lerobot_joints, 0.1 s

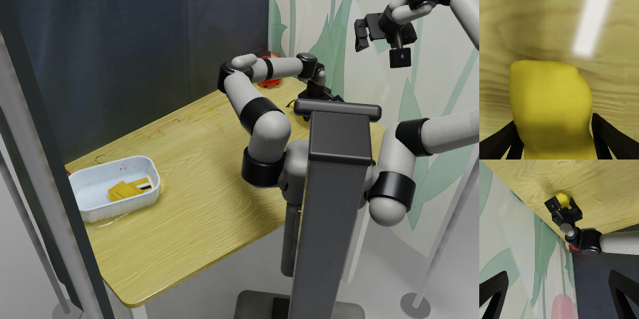R joints -24 127 58 -115 58 -73 -86, 309 -92 440, 47 17 -87, -34 94 1, 89. L joints -82 24 -77 -81 0 13 -76, 543 32 43, 1 1 -100, -83 56 0, 57. Torso joints 429. Base. Camera -797 81 1031, 73 11 -67, 15 -99 0
{"right_j1.pos": -23.8, "right_j2.pos": 126.9, "right_j3.pos": 57.7, "right_j4.pos": -115.4, "right_j5.pos": 58.2, "right_j6.pos": -73.2, "right_j7.pos": -86.0, "right_grip.pos": 99, "left_j1.pos": -82.5, "left_j2.pos": 24.2, "left_j3.pos": -76.8, "left_j4.pos": -80.6, "left_j5.pos": -0.5, "left_j6.pos": 13.0, "left_j7.pos": -75.6, "left_grip.pos": 63, "t1.pos": 429.5, "forward.pos": 0.0, "left.pos": 0.0, "turn_left.pos": 0.0}

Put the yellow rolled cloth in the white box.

{"right_j1.pos": -23.8, "right_j2.pos": 126.9, "right_j3.pos": 57.7, "right_j4.pos": -115.4, "right_j5.pos": 58.2, "right_j6.pos": -73.2, "right_j7.pos": -86.0, "right_grip.pos": 99, "left_j1.pos": -84.8, "left_j2.pos": 25.0, "left_j3.pos": -75.7, "left_j4.pos": -81.2, "left_j5.pos": 0.6, "left_j6.pos": 12.7, "left_j7.pos": -77.3, "left_grip.pos": 45, "t1.pos": 429.5, "forward.pos": 0.0, "left.pos": 0.0, "turn_left.pos": 0.0}
